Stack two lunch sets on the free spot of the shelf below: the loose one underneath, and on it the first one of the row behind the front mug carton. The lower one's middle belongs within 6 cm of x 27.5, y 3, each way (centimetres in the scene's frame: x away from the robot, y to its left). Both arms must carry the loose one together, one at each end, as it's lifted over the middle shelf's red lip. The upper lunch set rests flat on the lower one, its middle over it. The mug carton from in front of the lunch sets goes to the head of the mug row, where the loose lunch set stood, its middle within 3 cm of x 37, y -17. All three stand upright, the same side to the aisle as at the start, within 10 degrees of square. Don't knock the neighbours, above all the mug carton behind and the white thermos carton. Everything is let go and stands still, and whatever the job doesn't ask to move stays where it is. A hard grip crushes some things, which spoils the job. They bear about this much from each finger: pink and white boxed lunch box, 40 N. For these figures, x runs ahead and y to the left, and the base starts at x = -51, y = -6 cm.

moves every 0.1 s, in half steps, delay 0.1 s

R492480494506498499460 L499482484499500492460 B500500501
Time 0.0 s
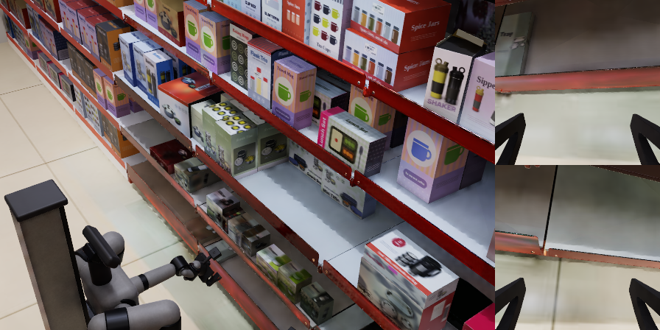C534 R545941586566566535560481422089e445888522 L465940699551566555557522421090e376888620

R485460487514496498460 L500462468497502483460
R473434476522494496460 L494440444494502474460
R462424463527492497460 L484432427492502470460
R458418465528490495462 L488426420493504468462
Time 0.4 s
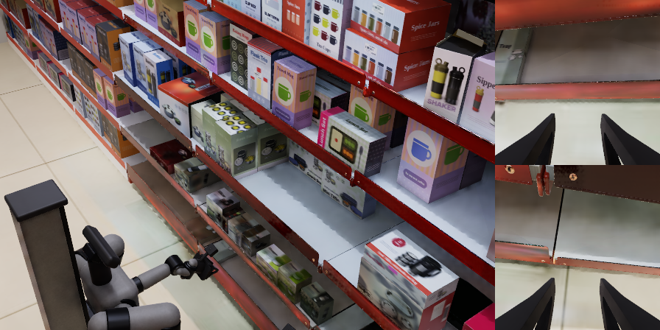C534 R541928583567557548562492422021e439889515 L465927690563557554559511420022e369891614

R460420469526490494479 L494426422494506471479
R478418482520492492500 L514420432497508476500e480512452
R495412494514492490500 L531414439501512481500e499508470
R504408501513492489500 L547410441504514481500
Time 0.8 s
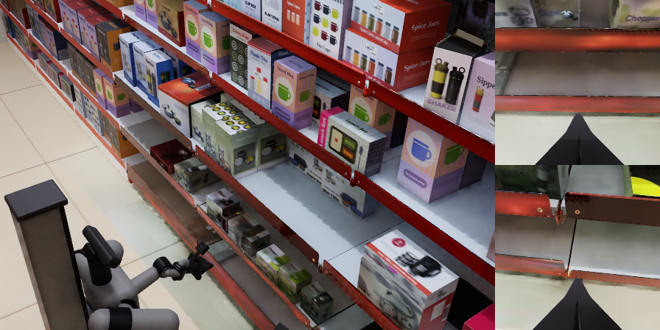C534 R536912580566547559566502425000e432890507 L467911677574546550555501417000e363893605

R509402501512492487500 L551406443506514482500
R506406502512492487500 L548408446506514485500
R507402500512492487500 L547402448507514483500
R509402501512492487500 L549394452508512481500
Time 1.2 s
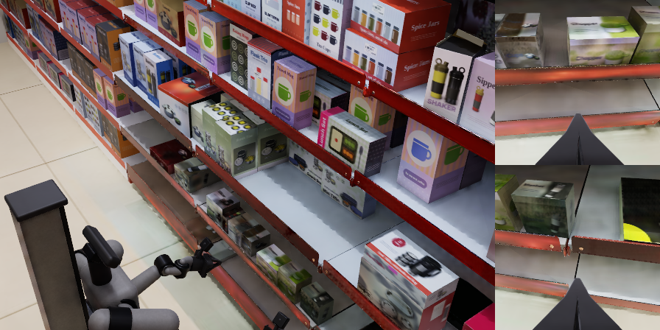C534 R538893580567535566570503428000e433890506 L476893665583536542546498411000e365893605

R508404503512490487500 L549398449508512481500
R508402503512490487500 L549396449508512481500
R507402500511492488500 L548396451507512483500
R508400503512492487500e531486495 L548394451507512483500
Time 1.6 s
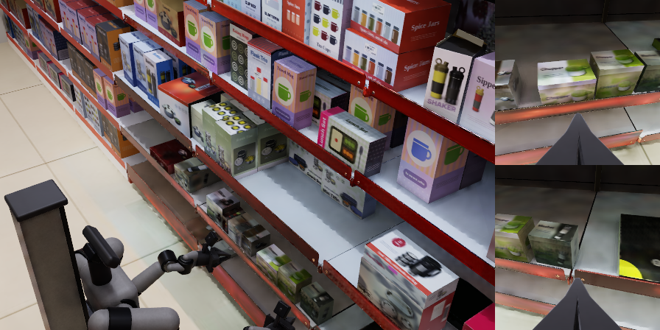C534 R539875580565524572574503433000e437888507 L486875655590525536538498407000e371892608

R507400505512492487500e533484494 L547392448508514481500
R507400500510492485500 L547394448507514480500
R507396500512492484500 L546394449507512480500e558488505
R506400502512492487500 L546394449507512480500e563486501
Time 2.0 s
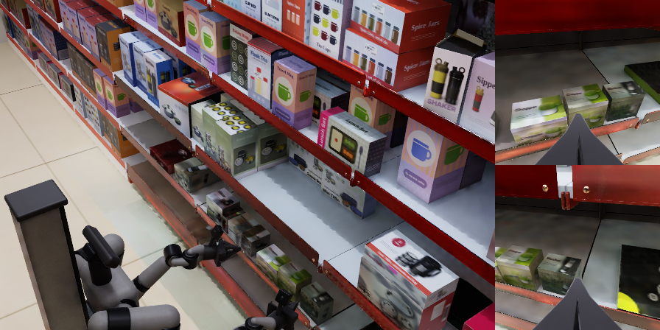C534 R541858581563513576577503436000e442886507 L494858646595514529530499405000e379890611

R505400503512492487500 L547394445507514480500
R503416502511494488500 L539416456506512485500
R502438501509494491500e525484496 L529434467505508489500
R500470500503496495500e513488489 L516464482502504494500
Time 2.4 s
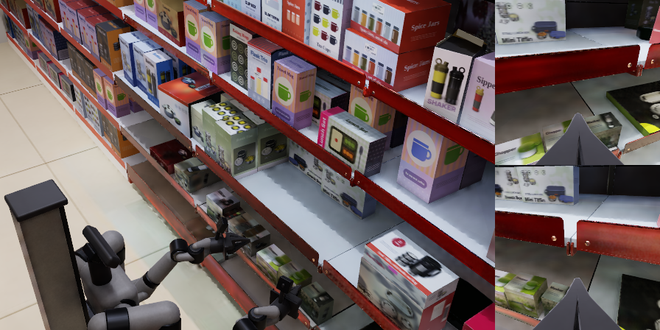C534 R541839582559501581581502441000e449883509 L503840636598502522522500402000e389887613

R503488495 L505482489
R506498492 L501494498
R506498492 L501496498
R506496492 L500496497
R506496492 L501494496
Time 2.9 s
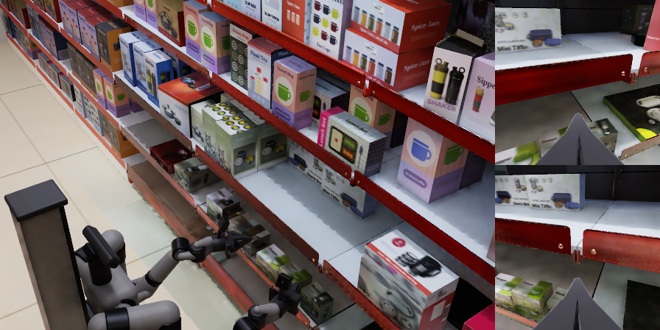C534 R541838582558501582581501442000e450882508 L504838635598500521521500402000e391886613

R503498495 L501496498
L500496497
hold
R501486498e500486500 L501484498e500486500
R501472498e499472502 L500472500e500472500
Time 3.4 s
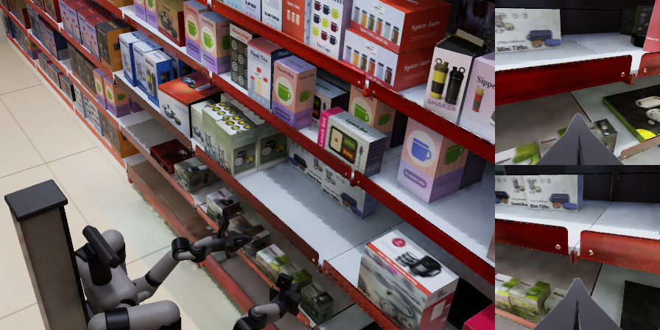C534 R542837582559501581581500441000e450881508 L504838635598500521521500402000e391885613

R500460500e499462502 L500458500e500460500
R499456502e500458500 L500456500e500456500
R499454502e500456500 L500454500e500456500
R499456502e499456502 L500454500e500456500
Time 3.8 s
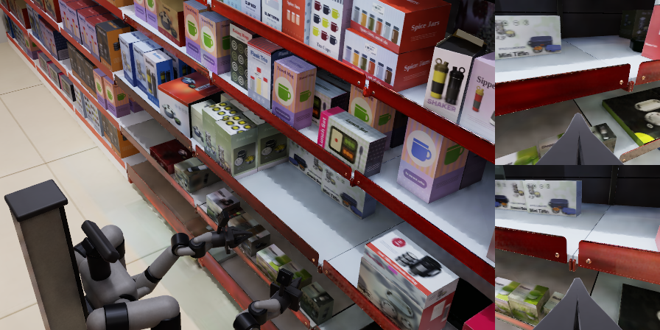C534 R542831581559501581581500441000e450876508 L504831635598500521521500402000e391879613

R499456502e499458502 L500454500e500456500
R499456502e500458500 L500454500e500456500
R499456502e500456500 L500454500e500456500
R499456502e499458502 L500454500e500456500
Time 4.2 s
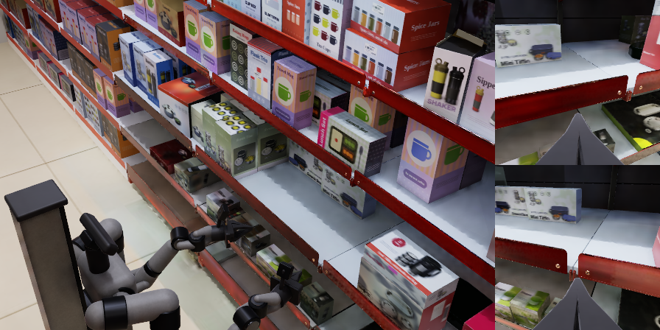C534 R542825581559501581581500441000e450869508 L504825635598500521521500402000e391873613

R499456502e499456502 L500456500e500456500
R499456502e500458500 L500456500e500456500
R499456502e500456500 L500456500e500456500
R499456502e499458502 L500456500e500456500
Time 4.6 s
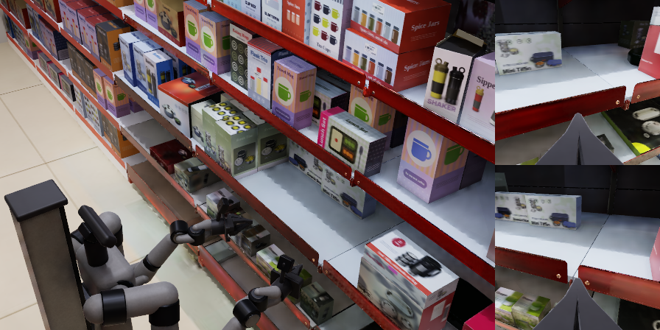C534 R542818581559501581581500441000e450862508 L504818635598500521521500402000e391866613

R497456500e499458502 L500454500e500456500
R497456500e499456502 L500456500e500456500
R498456503e500456500 L500456500e499456502
R498456503e500456500 L500456500e499456502
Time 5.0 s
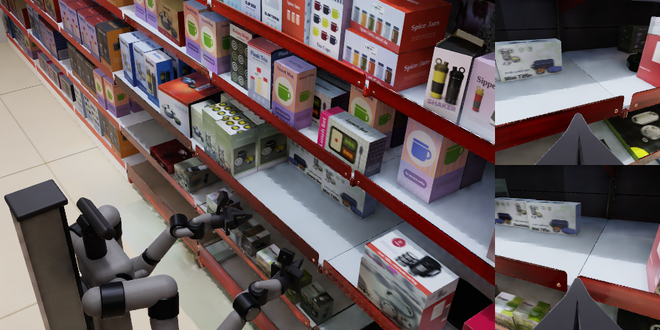C534 R542810581559501581581500441000e450855508 L504810635598500521521500402000e391858613

R498456503e499456502 L500456500e499456502
R498456503e499456502 L500456500e499456502
R498456503e499456502 L500456500e500456500
R498456503e499458502 L500456500e500456500
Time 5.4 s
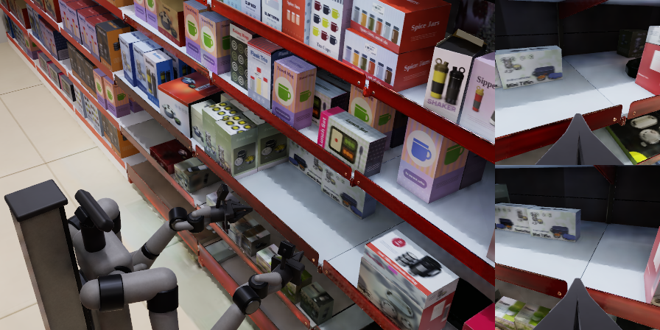C534 R542804581559501581581500441000e450848508 L504804635598500521521500402000e391852613

R498456503e499458502 L500456500e499456502
R498458503e500458500 L500456500e499456502
R498458503e500456500 L500458500e500456500
R498458503e500456500 L500458500e498458499
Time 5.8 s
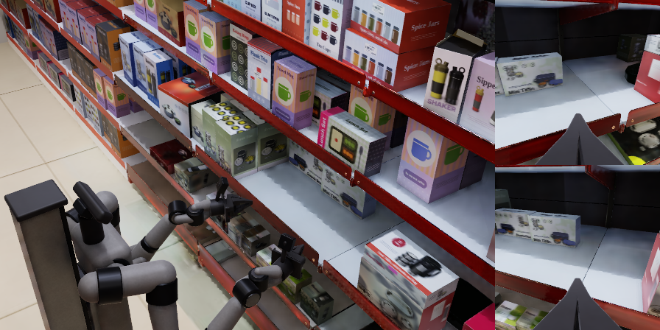C534 R542796581559501581581500441000e450841508 L504796635598500521521500402000e391844613

R498456503e500456500 L498458499e498456499
R498456503e499456502 L498458499e498456499
R498456503e499456502 L500460500e498456499
R498456503e500458500 L500460500e500456500
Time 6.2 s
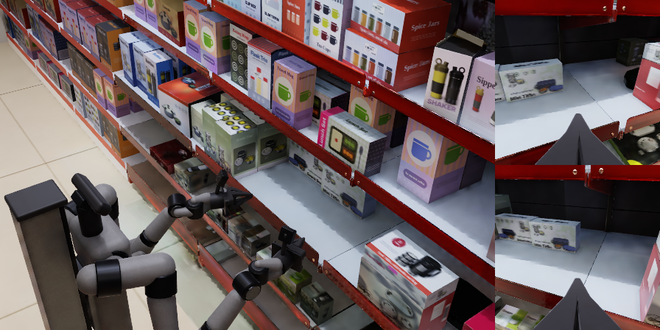C534 R542789581559501581581500441000e450834508 L504789635598500521521500402000e391837613

R498456503e500458500 L500458500e500458500
R498458503e499458502 L500458500e498458499
R498458503e499456502 L500460500e498456499
R498458503e500456500 L500458500e498456499
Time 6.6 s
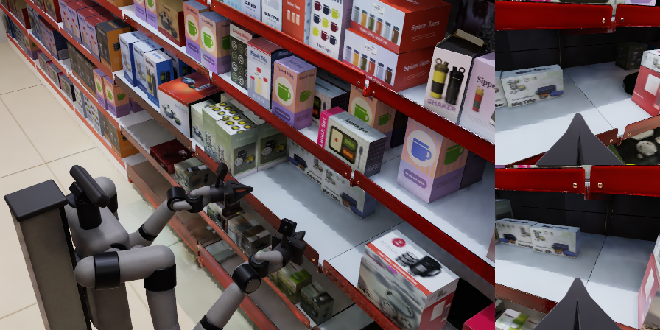C534 R542782581559501581581500441000e450827508 L504782635598500521521500402000e391830613

R498456503e500456500 L500458500e498456499
R498456503e500456500 L500458500e498456499
R498456503e500458500 L498458499e498458499
R498456503e499458502 L498460499e498458499
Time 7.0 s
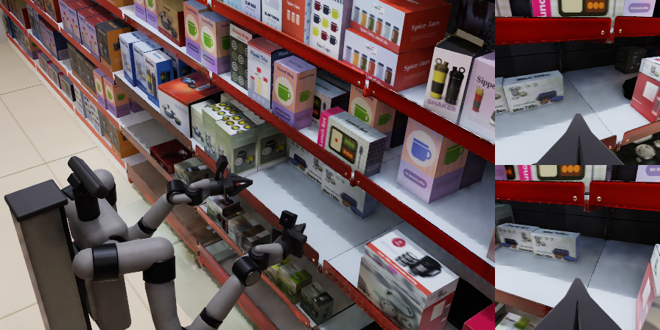C534 R542775581559500581581500441000e450819508 L504775635598501521521500402000e391823613

R499458502e496456502 L500458500e497456498
R497458500e494452501 L500456500e495450497
R496456502e497452500 L501454498e497452498
R495456504e497456500 L498460499e497456498
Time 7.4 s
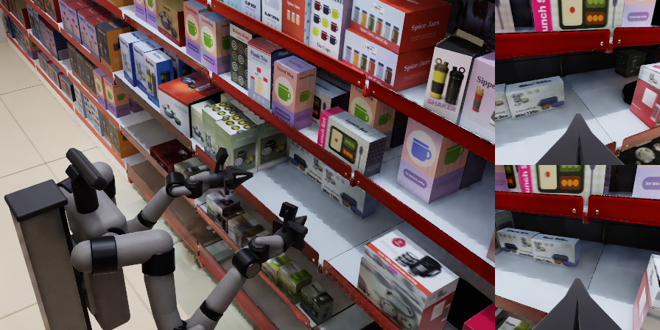C534 R542768581560501580580500440000e450813508 L504768635598500521521501402000e392817613

R497456505e500456500 L498460499e497458498
R497456505e500456500 L500460500e497458498
R497456505e499456502 L501460498e498458499
R497456505e499456502 L500460500e496458499
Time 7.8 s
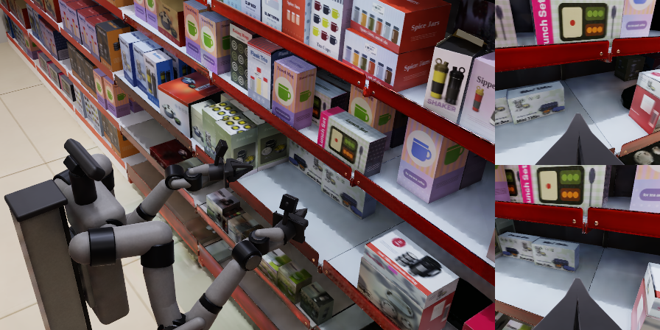C534 R542761581560501580580500440000e450806508 L504761635598500521521501402000e392810613

R496456502e500456500 L498460499e496458499
R496456502e500456500 L498460499e497458498
R497456505e499458502 L498460499e498458499
R497456505e499458502 L500460500e498458499
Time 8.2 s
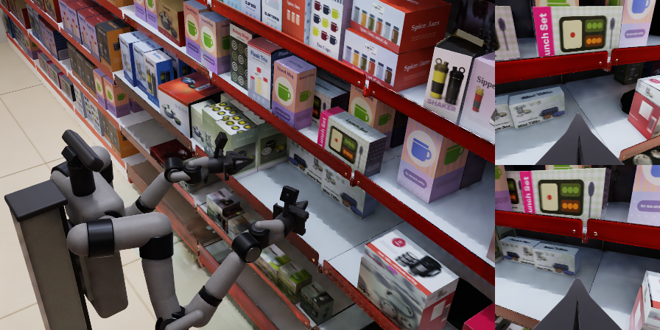C534 R542754581560501580580500440000e450798508 L504753635598500521521501402000e392802613

R497456505e499456502 L501462498e498458499
R496458502e498456499 L500460500e497456498
R496456502e498456499 L498460499e497456498
R497456505e500456500 L498460499e497458500
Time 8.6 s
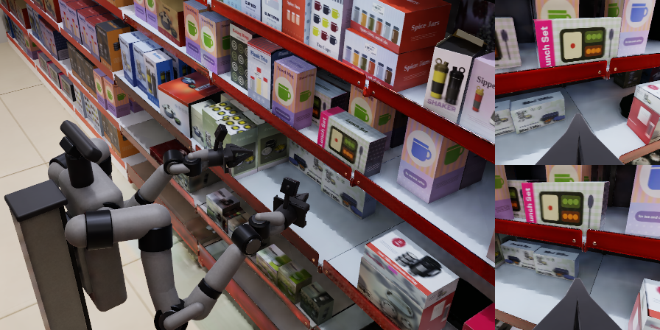C534 R542747581560501580580500440000e450792508 L504747635598500521521501402000e392796613

R497456505e499458502 L500460500e498458499
R498458503e496456502 L500462500e495456497
R499456502e494452501 L500456500e495450497
R496468502e497464500 L500468500e497464498
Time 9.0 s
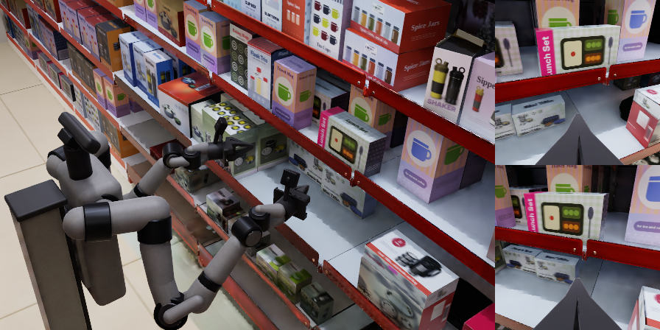C534 R542740581559500580580499441000e450786508 L504740635598500521521501402000e392790613

R496484502e497482500 L498486499e497482498
R497496505e497494500 L498498499e497494498
R497500505e497496500 Le497496498
R497500505e497498500 Le497498498
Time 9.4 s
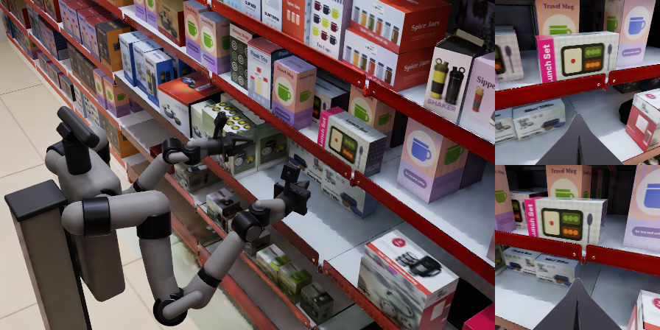C534 R542737581560500580580499440000e450783508 L504737635598500521521500402000e392786613

R496500502e497498500 Le497498498
hold
R498498503
R498496503
R498496503
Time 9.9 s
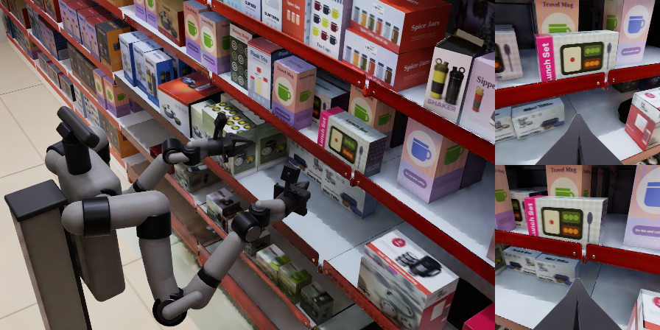C534 R542738581559501580580500441000e450783508 L504738635598500521521500402000e392787613

R499496502
hold
B505501499
B510502499
B515503498
B518504498
B519505498
B519505498
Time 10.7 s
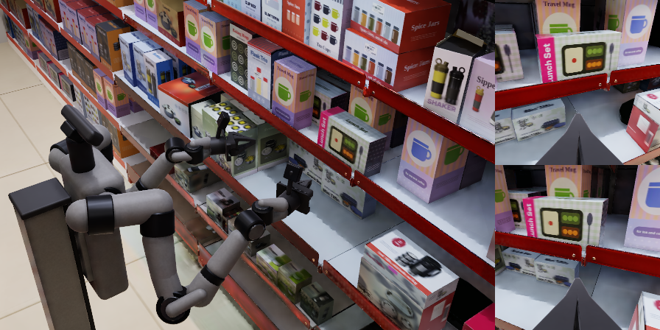C534 R545738583559501580580500441000e452783510 L506738637598500521521500402000e394787615

B519505498
B519505498
B519505498
B518505498
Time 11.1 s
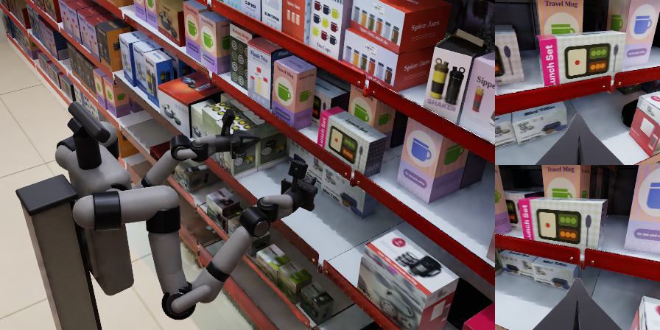C534 R549738587560501580580500440000e456783514 L511738641598500520520500402000e398787620

B518504498
B518504498
B519504498
B519505498
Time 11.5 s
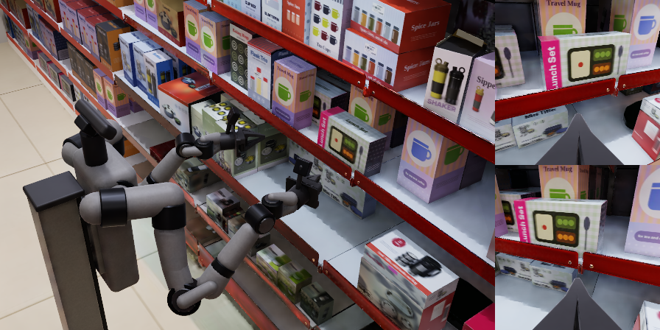C534 R552738589560501580580500440000e459783517 L514738644598500520520500402000e401787623

B519505498
B519505498
B519505497
B519505497
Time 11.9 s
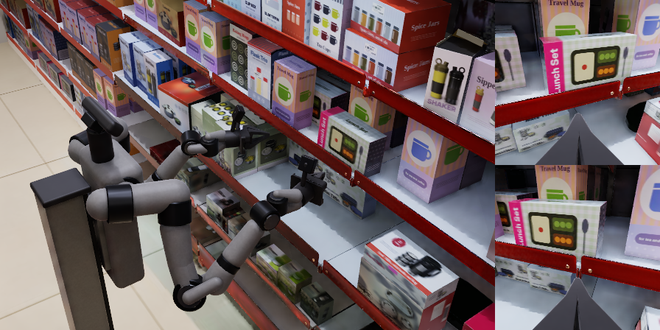C534 R556738593560501580580500440000e462783521 L518738647598500519519500402000e405787627

B519505498
B519504498
B519504498
B519504498
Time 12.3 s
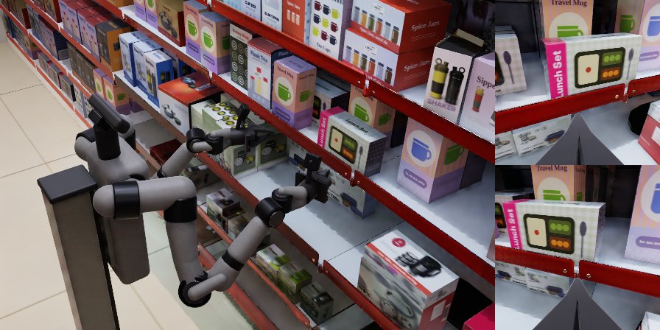C534 R559738595561501579579500439000e465783524 L522738650598500519519500402000e409787630

B519505498
B519505498
B519505498
B519505498
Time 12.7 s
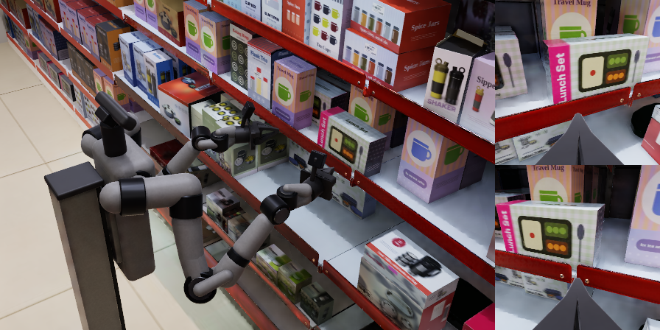C534 R563738598561501579579500439000e468783527 L525738653598500518518500402000e412787634

B518505497
B518505497
B518504498
B519504498
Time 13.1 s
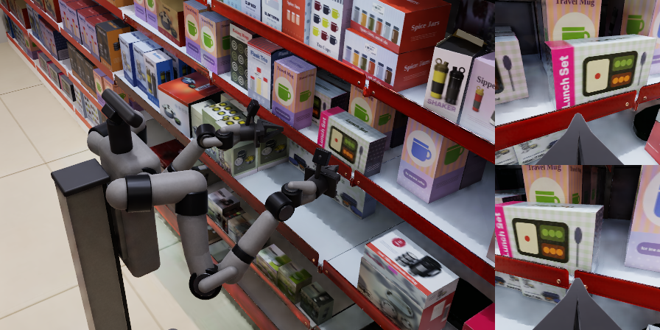C534 R566738601562501579579500438000e472783531 L529738656598500518518500402000e416787637

B519504498
B519505498
B514504498
B509503499
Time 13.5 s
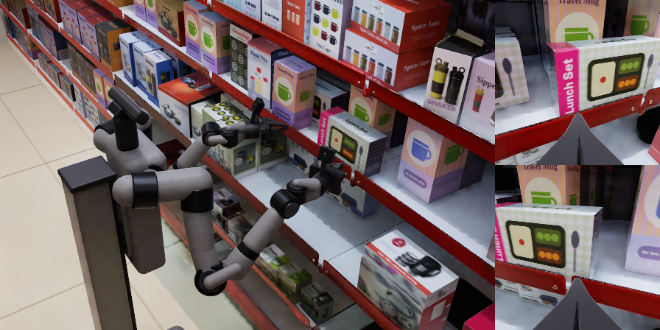C534 R570738604562501579579500438000e475783534 L534738659598500517517500402000e420787641

B505502500
hold
hold
hold
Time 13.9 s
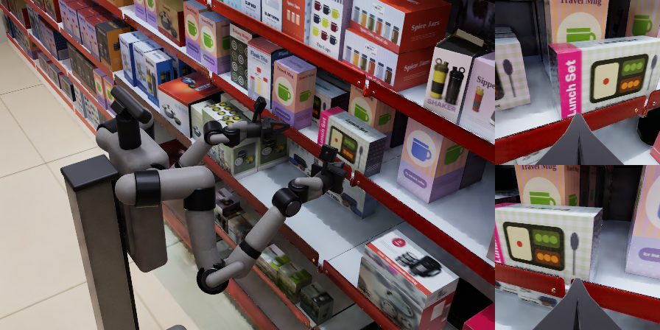C534 R571738605562501578578500438000e477782536 L534738660598500517517500402000e422786642

hold
R521500512 L523498515
R544502524 L547500531
R561498528500500500500 L561498543
R562492527 L561484538
R557492526499498497500 L556486535499498497500
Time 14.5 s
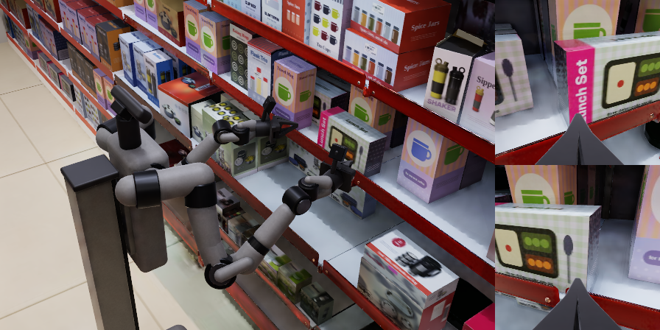C534 R579740611561501579579502439000e482780538 L543740667598502518518501402000e426784644

R558494529 L556488535
R561494528 L562488534
R550492526 L553486533
R551488529 L553482525
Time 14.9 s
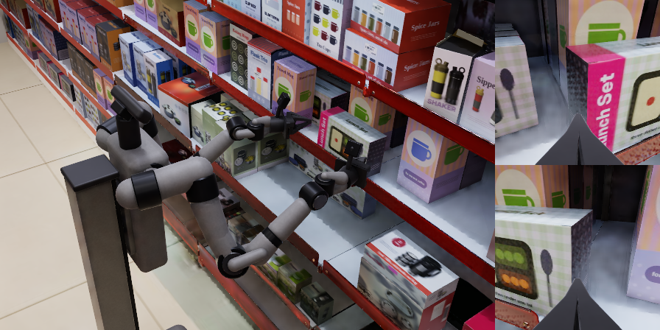C534 R591741617560502580580501440000e491773543 L556741675598502519519500402000e435778646

R557490538 L561482528
R536490529 L541486518
R512484525 L529482495
R501488532 L532484481
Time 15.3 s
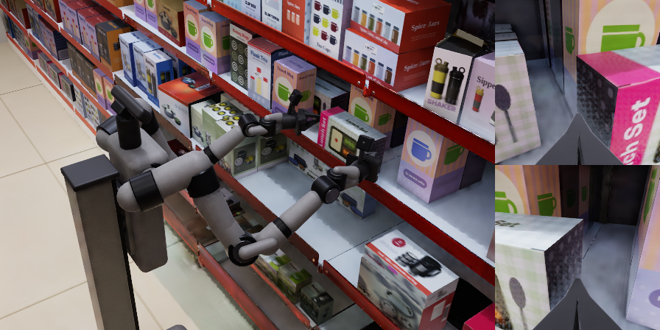C534 R598740623560502580580501440000e495769548 L564741679598501519519501402000e441773647

R490496541 L535488468
R485494538 L530486458
R480484534 L525474454
R475470538 L525460447498506499500
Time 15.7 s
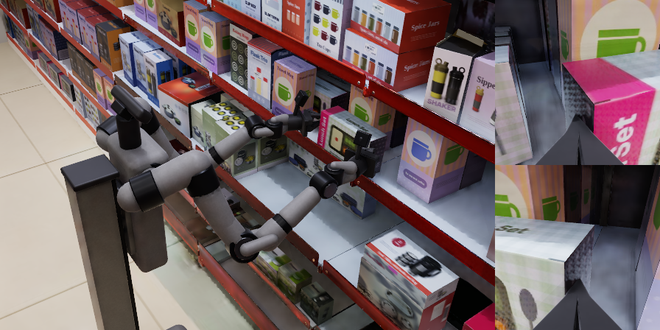C534 R598740628563502578578500437000e496768551 L568741678597501523523501403000e445770645

R472442534503492499500 L519430446499510497500
R471412533504490498500 L515402445499512494500
R469400532505488496500 L512394446498514492500
R468404534506488494500 L512398446498514492500
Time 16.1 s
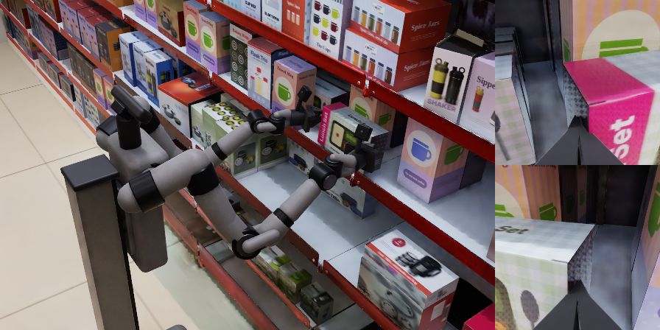C534 R598731628565504576576501435000e498766552 L569732678596504526526502403000e448767645

R471442533505488496500 L513434444497516493500
R471468533504488498500 L515460445497516493500
R471480533504488498500 L515472445497516493500
R471480533504488498500 L515472445496516495500
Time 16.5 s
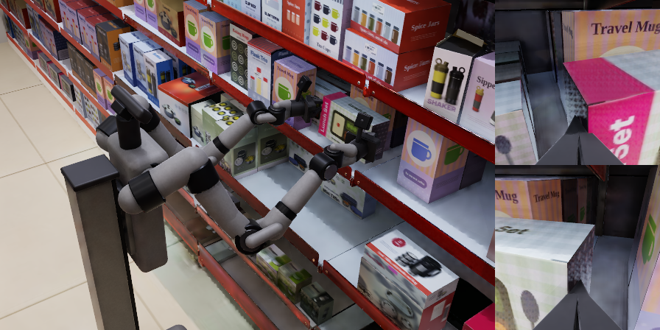C534 R598727628565503576576500435000e499764552 L569728678596503526526503404000e449766645

R471480533504488498500 L515472445496516495500
R471480533504488498500 L515472445496516495500
R471480533504488498500 L515472445496516495500
R471480533504488498500 L515472445496516495500
R446480524504488498500 L489472437497516493500
R420480516504488498500 L462472427497516493500
R408484509503488499500 L448478420496516495500
R406492507502486501500 L449488418497516498500
R403490508503486499500 L446488419497518498500
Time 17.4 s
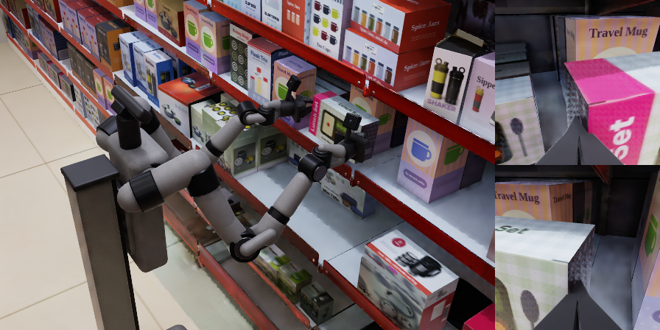C534 R586725624565503576576500435000e495769549 L557725674596502528528502404000e445771645

R428488517503486499500 L471488428497518498500
R427492519503486499500 L472492431497518498500e485522476
R413494515503486499500 L456496425497518498500e476528472
R404492515504486498500 L449492425496518495500
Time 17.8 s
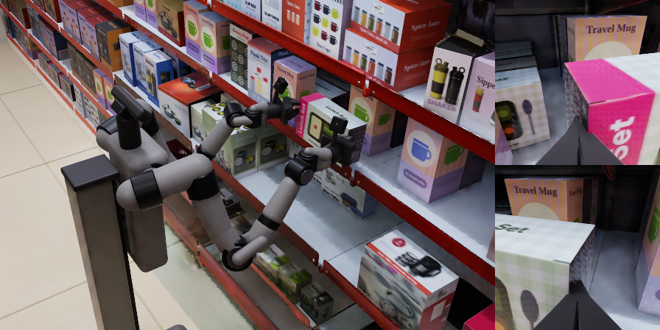C534 R575726621564503576576500435000e490775547 L545725670596502529529502404000e438777643

R419516532504486498500 L466518443497520498500
R426538549504484501500 L475542462497520498500
R435546555503484502500e468518479 L483548467497520498500
R439544560504484501500e475512476 L489548473497520498500
